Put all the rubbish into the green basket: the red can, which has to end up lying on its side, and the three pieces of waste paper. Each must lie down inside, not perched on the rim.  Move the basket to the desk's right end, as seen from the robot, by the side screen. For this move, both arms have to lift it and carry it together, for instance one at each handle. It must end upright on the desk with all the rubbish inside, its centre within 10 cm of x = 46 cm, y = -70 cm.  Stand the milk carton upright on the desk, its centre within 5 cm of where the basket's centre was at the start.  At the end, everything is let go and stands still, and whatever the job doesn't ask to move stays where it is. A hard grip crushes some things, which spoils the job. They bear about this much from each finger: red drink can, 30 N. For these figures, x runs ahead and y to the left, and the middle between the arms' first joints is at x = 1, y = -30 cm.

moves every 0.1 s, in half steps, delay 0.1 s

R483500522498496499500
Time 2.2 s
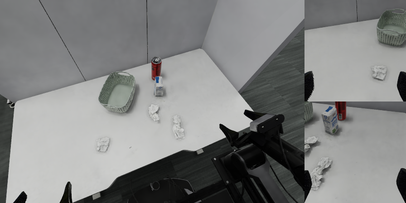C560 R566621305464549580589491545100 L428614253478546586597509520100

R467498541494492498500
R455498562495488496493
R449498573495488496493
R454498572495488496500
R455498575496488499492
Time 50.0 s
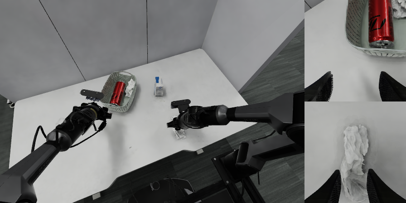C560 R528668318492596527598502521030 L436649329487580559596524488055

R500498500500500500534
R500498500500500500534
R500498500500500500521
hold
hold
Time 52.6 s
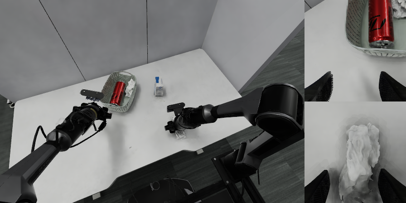C560 R527679319493597522596501527055 L436649329487580559596524488055

R503508499498500499495
R503508499498500499495
R503508499498500499495
R503506499500500500495
R503504499500500500495
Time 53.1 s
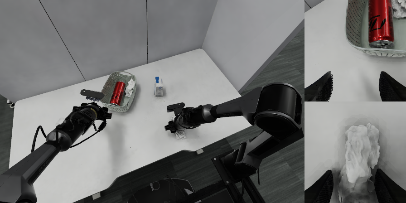C560 R527680319493597521596501527047 L436649329487580559596524488055

R503502499500502500495
R502500501501500498495
R502500501501500498495
R502500501501500498495
R500500500500500500495
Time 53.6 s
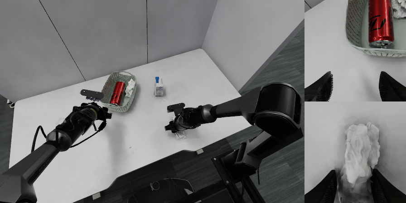C560 R527680319493597521596501527038 L436649329487580559596524488055

R500500500500500500495
R500500500500500500495
R500500500500500500495
R500500500500500500495
R500500500500500500495
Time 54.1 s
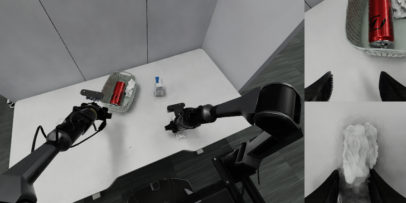C560 R527680319493597521596501527033 L436649329487580559596524488055

R500500500500500500508
hold
hold
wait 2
R500480500
R500462500
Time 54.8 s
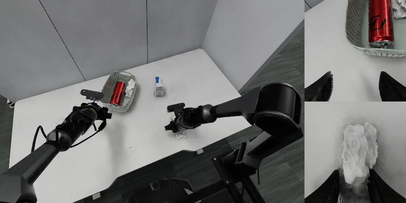C560 R527680319493597521596501527032 L436649329487580559596524488055

R500434500
R497412501
R495432502
R494460500
R494482500
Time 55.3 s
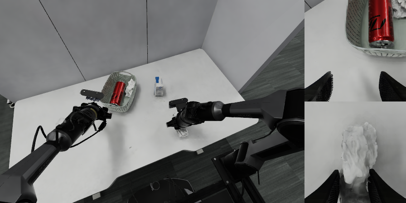C560 R528669319495598521596499526032 L436649329487580559596524488055

R491488501
R490488503
R489488502
R490490503
R495494502
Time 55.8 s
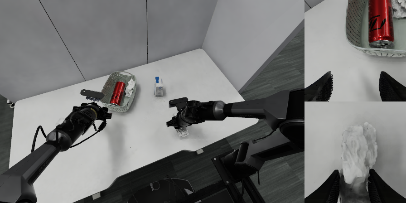C560 R528668319494597521596500526032 L436649329487580559596524488055

hold
hold
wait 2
R477492515501502503500
R455484530502504507500
R438480541503508510500
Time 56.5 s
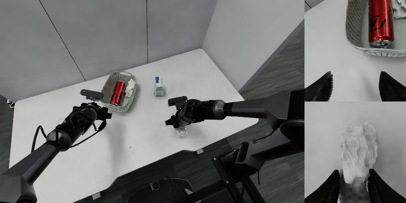C560 R526667320493597522596501526032 L436649329487580559596524488055

R434482544501508509500
R438484545501510509500
R440486546501510509500
R439486548501510509500
R437486549501510509500
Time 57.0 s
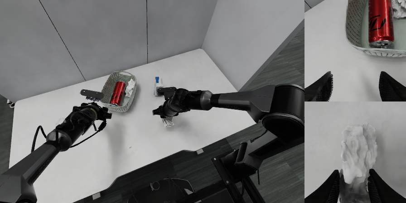C560 R510661330485596525597510522032 L436649329487580559596524488055

R457492535500508506500
R457492535500508506500
R450492541500508506500
R439488548501510509500
R456492537500508506500
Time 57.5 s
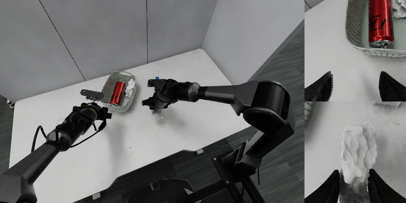C560 R498657338480594527597516517032 L436649329487580559596524488055

R456492537500508506500
R450490541499510508500
R439488548500512511500
R456492537502510507500
R456494537502510507500
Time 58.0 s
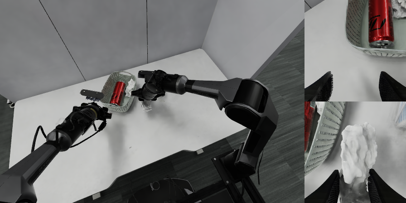C560 R486653346475592530597522513032 L436649329487580559596524488055

R450492541501510509500
R439490550502510511500
R456494537501508509500
R455498539501508509500
R447500544500510511500
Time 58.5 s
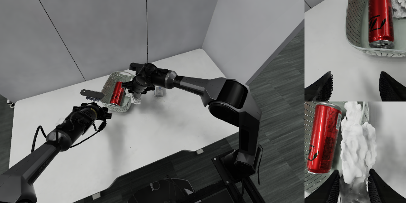C560 R474650354470589533595529509032 L436649329487580559596524488055

R437498553501512513500
R455500539500510511500
R455510539501510509500
R449520545500510511500
R441524548500512511500
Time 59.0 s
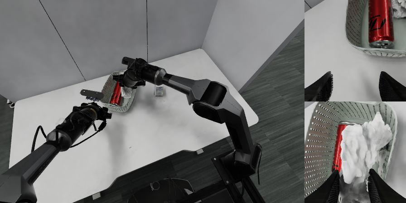C560 R462649362464586536593537505032 L436649329487580559596524488055

R458522538499510508500
R475534527498508506500
R484540520497508503500
R487542518497508501500
R490538515497508501500
